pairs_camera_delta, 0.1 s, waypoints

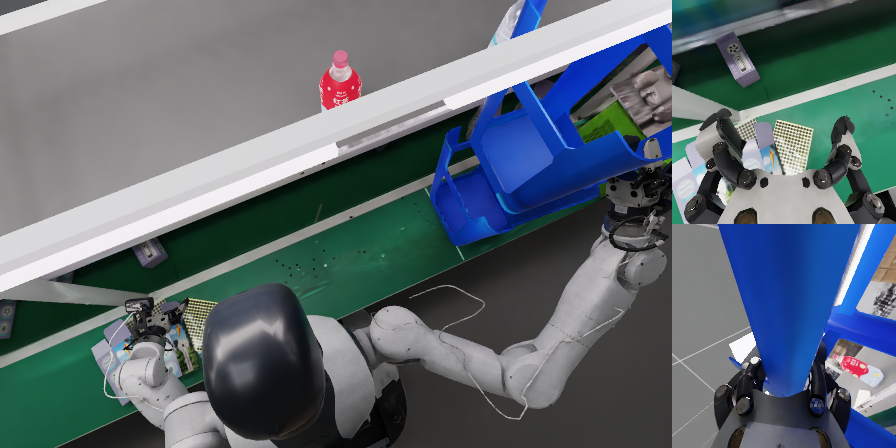R 525 -143 587, -25 -87 -41, -19 -37 91, 39. L -545 247 1087, -11 -62 77, 99 -12 5, 120. Camera 1336, 0 -26 -97

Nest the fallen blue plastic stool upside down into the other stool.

R: position x=+0 y=+9 z=+48 rotation rx=-0.6 ry=-0.2 rz=-0.8 grip=-39
